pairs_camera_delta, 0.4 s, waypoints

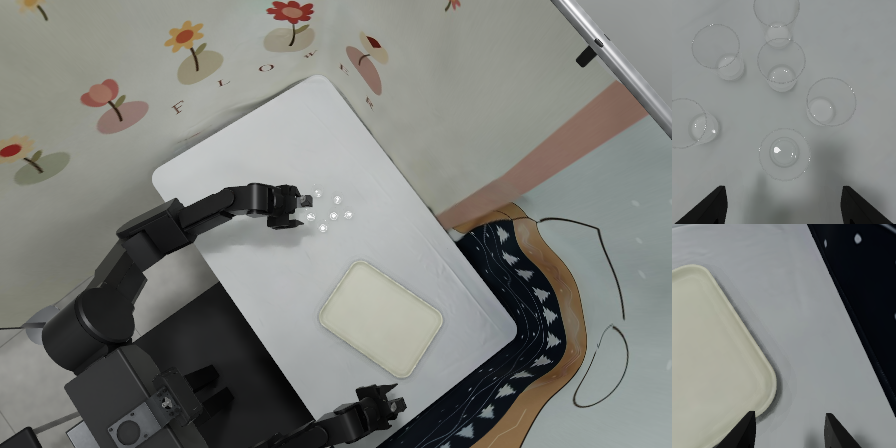R 146 414 1279, 71 -18 68, 36 93 -13, 35. L -95 -32 1371, 56 14 82, 0 98 -18, 59. Camera 1421, 0 -17 -99

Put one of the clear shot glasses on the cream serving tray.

R: position x=+0 y=+0 z=+0 grip=+1 | L: position x=+22 y=+5 z=+34 rotation rx=+0.2 ry=-0.1 rz=+0.3 grip=+1
